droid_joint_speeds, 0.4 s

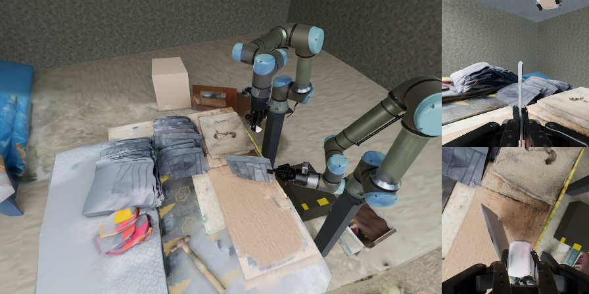R joints 123 -69 64 -86 -90 -74, 466 78 333, 0 0 -100, -95 -31 0, 31. L joints 53 -88 150 -59 95 3, 434 196 139, 74 -68 -5, -68 -74 -4, 5. Camera 959 823 1057, -28 -66 -70, -92 40 0

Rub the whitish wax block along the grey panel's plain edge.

[0.06, 0.06, 0.03, -0.09, -0.05, -0.12, 1.00, 0.00, 0.00, 0.00, 0.00, 0.00, 0.00, 1.00]
